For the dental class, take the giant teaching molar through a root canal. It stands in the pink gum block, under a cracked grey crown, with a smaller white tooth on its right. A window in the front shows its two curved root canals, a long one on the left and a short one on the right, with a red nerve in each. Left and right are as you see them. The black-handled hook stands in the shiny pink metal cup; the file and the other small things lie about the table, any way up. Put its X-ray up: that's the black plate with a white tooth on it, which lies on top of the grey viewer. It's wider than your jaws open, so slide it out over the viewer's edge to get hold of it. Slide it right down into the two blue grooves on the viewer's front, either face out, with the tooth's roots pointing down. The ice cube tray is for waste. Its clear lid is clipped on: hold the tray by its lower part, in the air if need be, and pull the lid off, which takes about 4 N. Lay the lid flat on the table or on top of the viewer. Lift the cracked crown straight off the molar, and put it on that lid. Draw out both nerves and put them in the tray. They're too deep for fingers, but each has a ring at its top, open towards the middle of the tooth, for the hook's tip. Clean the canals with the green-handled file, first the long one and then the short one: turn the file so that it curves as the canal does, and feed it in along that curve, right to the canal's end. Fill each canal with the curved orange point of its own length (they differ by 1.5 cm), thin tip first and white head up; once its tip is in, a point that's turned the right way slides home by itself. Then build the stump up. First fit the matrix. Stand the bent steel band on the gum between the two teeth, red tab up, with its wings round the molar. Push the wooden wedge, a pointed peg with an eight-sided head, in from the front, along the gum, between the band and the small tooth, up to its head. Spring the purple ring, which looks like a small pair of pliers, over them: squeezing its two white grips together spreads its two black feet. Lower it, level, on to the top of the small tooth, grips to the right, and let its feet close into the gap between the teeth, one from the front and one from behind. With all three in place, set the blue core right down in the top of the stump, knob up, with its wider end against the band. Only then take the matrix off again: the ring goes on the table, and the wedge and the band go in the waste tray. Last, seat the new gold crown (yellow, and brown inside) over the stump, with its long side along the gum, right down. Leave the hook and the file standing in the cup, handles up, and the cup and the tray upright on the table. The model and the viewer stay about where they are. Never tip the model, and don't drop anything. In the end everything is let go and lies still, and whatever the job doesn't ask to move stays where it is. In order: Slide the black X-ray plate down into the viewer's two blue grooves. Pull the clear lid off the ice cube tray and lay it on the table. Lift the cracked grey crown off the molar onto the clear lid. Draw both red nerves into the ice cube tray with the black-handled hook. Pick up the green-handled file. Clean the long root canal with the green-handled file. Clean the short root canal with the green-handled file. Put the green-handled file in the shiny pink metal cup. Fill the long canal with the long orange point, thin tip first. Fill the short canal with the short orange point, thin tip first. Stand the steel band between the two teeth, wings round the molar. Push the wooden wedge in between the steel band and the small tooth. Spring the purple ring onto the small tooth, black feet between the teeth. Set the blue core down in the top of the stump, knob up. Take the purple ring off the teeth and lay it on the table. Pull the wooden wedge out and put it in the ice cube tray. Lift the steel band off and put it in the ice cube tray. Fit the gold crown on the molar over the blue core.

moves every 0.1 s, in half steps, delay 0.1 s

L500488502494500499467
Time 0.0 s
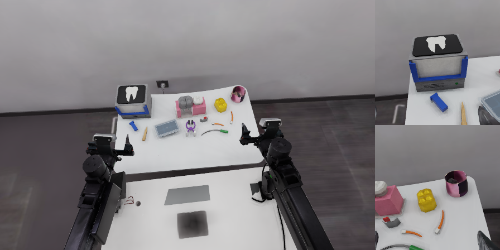C562 R563687349480529594597519515088 L427683336500526597600508498088

L500476502488498499467
L498448516480498496481
L499432528474498495500
L502422560468498495500
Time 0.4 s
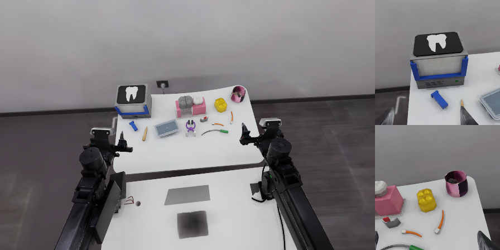C562 R563687349480529594597519515088 L427676338499536593600508498056

L506422583462498496500
L505440607462496496500
L506458619464494494500
L505490625464494494500
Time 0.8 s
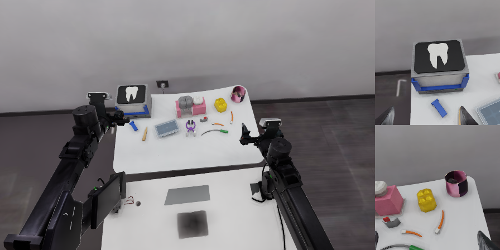C562 R563687349480529594597519515088 L427661359498559580600505499056

L504506625466494497500
L504532623468496497500
L504546619470496497500
L503564609472494495500
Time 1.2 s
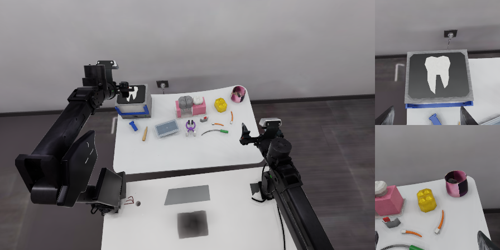C562 R563687349480529594597519515088 L428666384496575566600504501056

L504574603472494495500
L503586593474494497500
L504594585476496498500
L504588565480496498500
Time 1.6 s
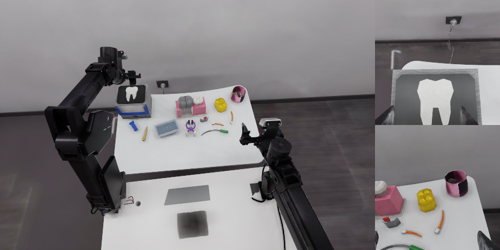C562 R563687349480529594597519515088 L428683404495585552600503503056

L501580552482496498500
L501552534488498497500
L502534520494498497500
L503510510
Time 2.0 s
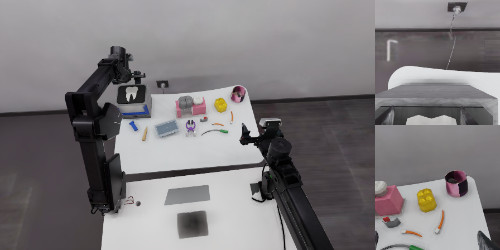C562 R563687349480529594597519515088 L428695412495589545600503504056

L504500504
L504496502
L504496500
L502496500
L502496500
L502496500
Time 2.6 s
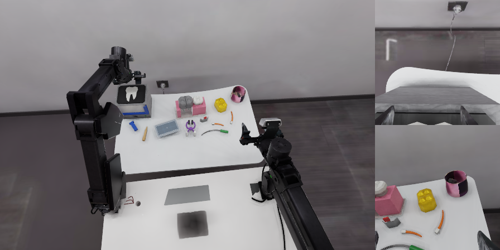C562 R563687349480529594597519515088 L428696412495589545600503505056

L502496500
L502496500
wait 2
R499484494500500502460 L500514502
R497470488500500504460 L500530504
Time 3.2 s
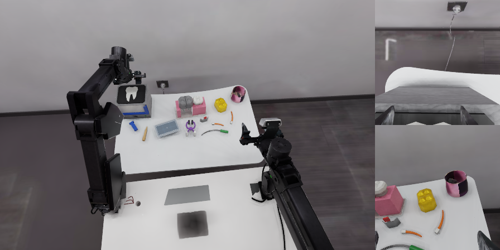C562 R563687349479529593597519516075 L428696412496589545600503505056

R494440479497500512460 L500532502
R493424473494500519476 L500530500
R487398473493498527488 L500516500
R482384476493498531500 L500508500
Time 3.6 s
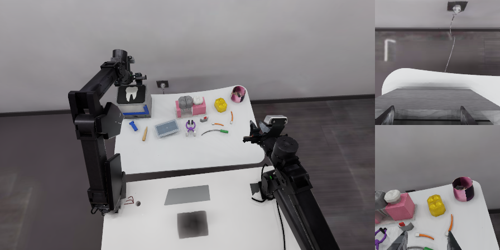C562 R561672344475528593594529516033 L429700413496589545600503505056

R473370487494496536500 L501506494
R466366499494496538500 L501506492
R452368515494494542500 L502504484
R441372526493492546500 L502500478
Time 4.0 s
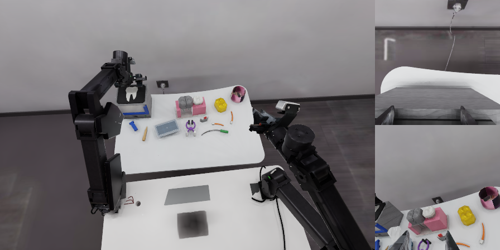C562 R553645344465525590585550519032 L429701411496589545600502505056

R423392543493492548500 L501500472
R408406553491490549500 L499504472
R395440562489490549500 L499506470
R387460565489490547500 L501508468
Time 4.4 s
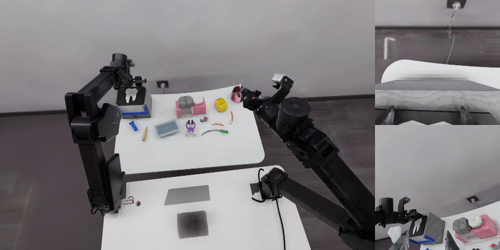C562 R535630353453520586566572519032 L429700407496589546600502505056

R383490563488492543500 L501508472
R382506558488492541500 L500510478
R384522551490492539500 L498508484
R387528545492492537500 L497508488494500501500
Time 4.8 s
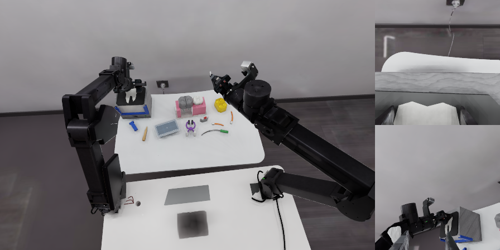C562 R514634364445520581551585514032 L429700404496589546600502505056

R390536537492494535500 L499498492492500501500
R390542533491494533500 L499486494492500499500
R393550527491494531500 L498476498490496495500
R393554523493494531500 L500474498489492491500
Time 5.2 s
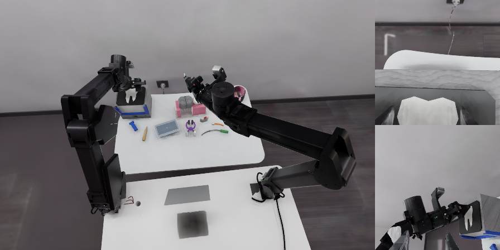C562 R489648371438516576533594507032 L429696404497590544600501505056

R396558518493494529500 L503470490480482476500
R400560514493494529500 L506468481473474465500
R403566508491494527500 L512458461463464452500
R403570506491494527500 L517452447455458445500
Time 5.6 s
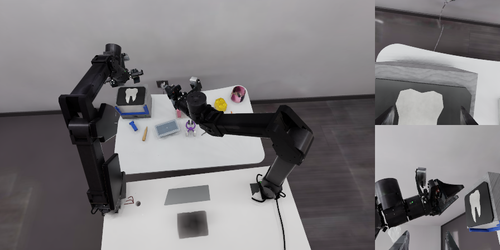C562 R469665374433513573519598500032 L431686403510594534596483520056

R405572501491494525500 L523448434452454439500
R410576497491494525500 L526448426450454439500
R412582493490494523500 L529440427450454437500
R414584491490492521500 L529434431450452435500
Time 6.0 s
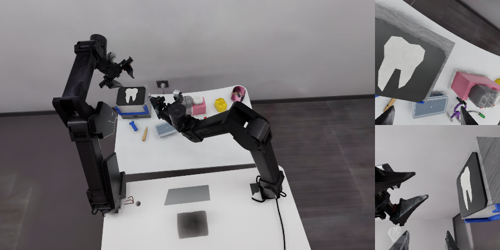C562 R451684373428511569508599493032 L434673393538591517574459553056

R427576491492494517500 L528434437450452435500
R437566490492494515500 L528434441452452435500
R456542494495496512500 L525430450456454437500
R470526497497498508500 L522428458460456438500
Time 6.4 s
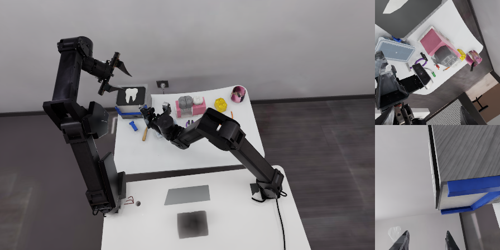C562 R439700371425510566502599487032 L438660384567573510535456582056

R486504501 L520442466465464446500
R496492502502500502500 L517450472472470455500
R500486502 L512468479481480470500
R500486502 L507480487486488482500
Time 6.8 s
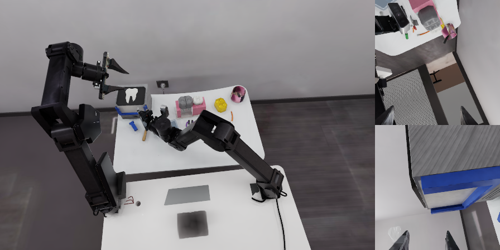C562 R438703371425510565501599486032 L440651379582555515507465593056

R500486502 L505492492491496491500
R500488502 L505496494495498493500
R500486502 L503496494497498494500
R500488502 L502498496
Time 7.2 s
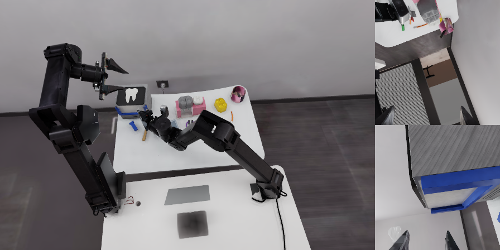C562 R438703371425510565501599486032 L441651378583553515504467594056

R500488502 L502498498
R500492500
R500494500
hold
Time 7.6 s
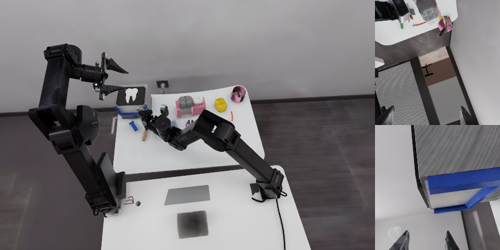C562 R438701371425509566501599487032 L441650378584552515503467594056

hold
hold
hold
L499512506507506509500
L497526510515512516500
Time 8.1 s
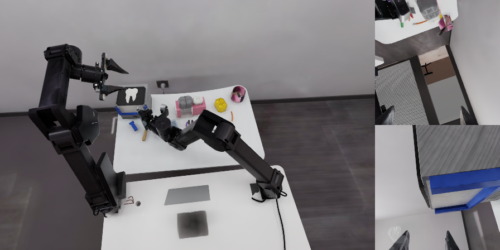C562 R438701371425509566501599487032 L441650378584552515503468595056

L492546519523518528500
L489560527528524537500
L484574539538532546500
L481582546543538553500
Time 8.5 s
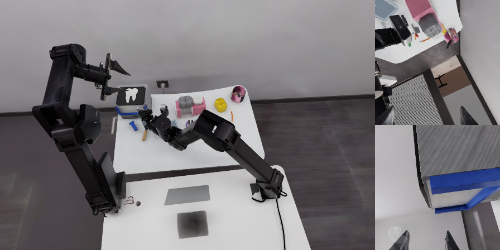C562 R438701371425509566501599487032 L440659382575565513523456587056

L476590554546542559500
L474588560548546563500
L469584565548550567500
L467578567546550567500
